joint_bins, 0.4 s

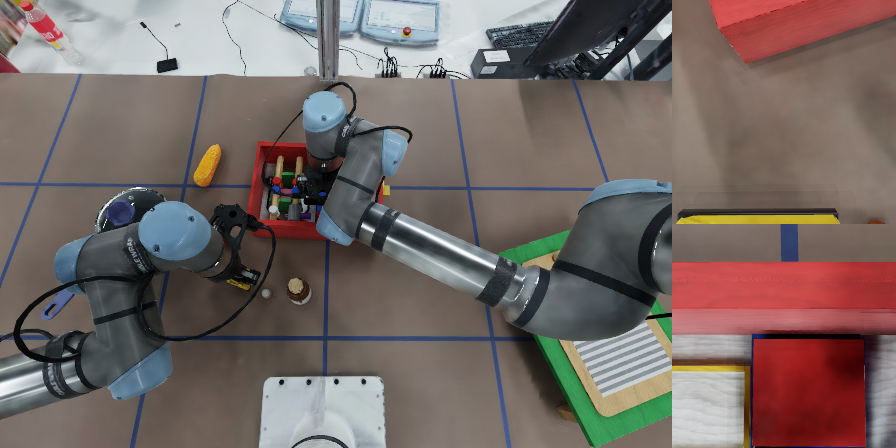R joints 36 -29 56 -82 119 -116, 543 -4 34, -10 0 -100, 5 100 0, 58. L joints -25 -113 -112 -89 -107 -52, 333 188 88, 0 0 -100, -35 -94 0, 43. Camera 188 -20 788, 36 -1 -93, 0 -100 1

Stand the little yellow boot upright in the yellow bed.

131 128 138 116 130 125 172 128 128 128 128 128 128 9
